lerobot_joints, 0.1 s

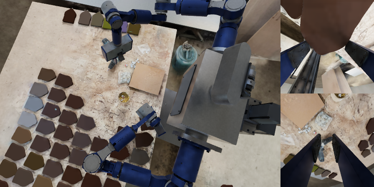R joints -22 88 46 -72 49 112 -96, 467 -105 211, 10 11 -99, 57 81 14, 24. L joints -4 85 14 -124 93 -70 12, 127 138 89, -8 -7 -99, 76 -65 -1, 84. Camera 210 184 1001, 7 -19 -98, -93 -37 0
{"right_j1.pos": -21.8, "right_j2.pos": 87.9, "right_j3.pos": 45.7, "right_j4.pos": -71.6, "right_j5.pos": 49.4, "right_j6.pos": 112.0, "right_j7.pos": -95.8, "right_grip.pos": 28, "left_j1.pos": -3.9, "left_j2.pos": 85.4, "left_j3.pos": 14.4, "left_j4.pos": -123.9, "left_j5.pos": 92.9, "left_j6.pos": -70.2, "left_j7.pos": 11.7, "left_grip.pos": 98}

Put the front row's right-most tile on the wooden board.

{"right_j1.pos": -22.1, "right_j2.pos": 88.2, "right_j3.pos": 45.7, "right_j4.pos": -71.8, "right_j5.pos": 49.6, "right_j6.pos": 112.0, "right_j7.pos": -95.7, "right_grip.pos": 28, "left_j1.pos": -7.1, "left_j2.pos": 85.6, "left_j3.pos": 10.3, "left_j4.pos": -124.1, "left_j5.pos": 87.7, "left_j6.pos": -72.2, "left_j7.pos": 12.5, "left_grip.pos": 50}
